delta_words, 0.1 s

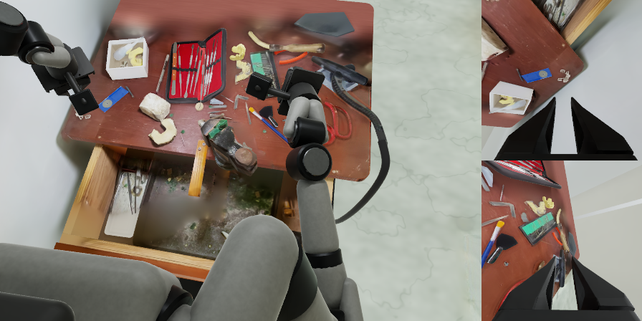R 92 612 469, -9 47 88, 29 -83 47, 26. L -400 623 455, -25 96 10, -80 -15 -58, 25. Camera 747, -3 92 40, 100 4 0

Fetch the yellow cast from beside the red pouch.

R left 19 up 2 away 31 tipnear 4 cw 5 tipleft 7 close 1 L left 19 down 12 away 5 tipnear 3 cw 7 open 1
